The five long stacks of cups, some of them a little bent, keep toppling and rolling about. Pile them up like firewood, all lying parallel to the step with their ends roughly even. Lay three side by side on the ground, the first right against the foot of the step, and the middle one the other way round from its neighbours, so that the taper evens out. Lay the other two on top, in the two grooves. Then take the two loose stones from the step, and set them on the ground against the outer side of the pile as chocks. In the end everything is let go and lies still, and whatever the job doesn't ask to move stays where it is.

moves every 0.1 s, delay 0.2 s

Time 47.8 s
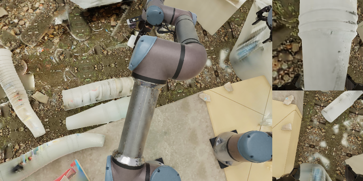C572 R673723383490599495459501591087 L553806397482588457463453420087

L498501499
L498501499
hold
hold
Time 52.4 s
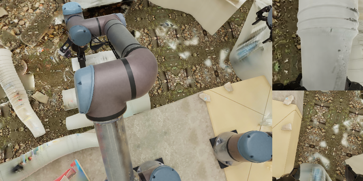C572 R673723383490599495459500591087 L481794357514588455520453414076

L482500491500495500490
L490500495
L495500498
L497500499
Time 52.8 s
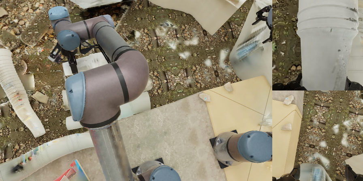C572 R673723383490599495459501591087 L474794354517588456525453416076

hold
hold
hold
hold
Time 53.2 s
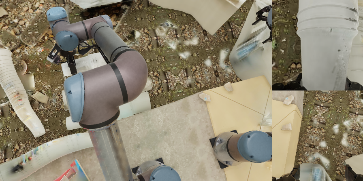C572 R673723383490599495459500591087 L474794353517588456526453416076

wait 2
L502506498
L502513497
L504523495
L505531492
L506532489
L507531487
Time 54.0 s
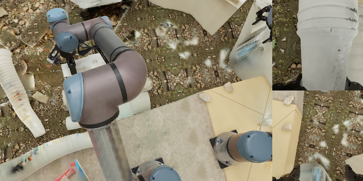C572 R673723383490599495459500591087 L474797353517588456526453416076

L507524486
L507518485
L506513485
L506509486
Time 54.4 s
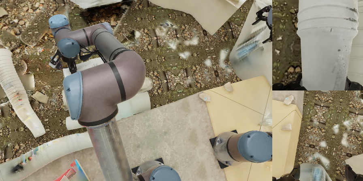C572 R673723383490599495459500591087 L475804350517588456526453416076

L505506489
L503502493
L502500496
L501500498
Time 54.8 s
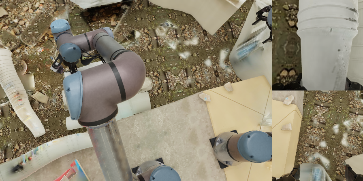C572 R673723383490599495459500591087 L477807347517588456526453416076

hold
hold
hold
L500499500500501500514
L500498500500501500512
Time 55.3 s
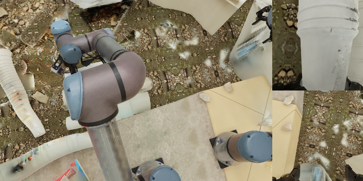C572 R673723383490599495459500591087 L477807346517588456526453416076

L500498501500501500512
L500498501500500500512
L500498501500500500512
L499498501
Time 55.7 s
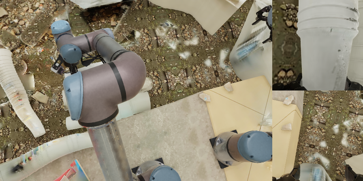C572 R673723383490599495459500591087 L477806346517588456526453416087

L497489506
L496480511
L493468517
L491458522
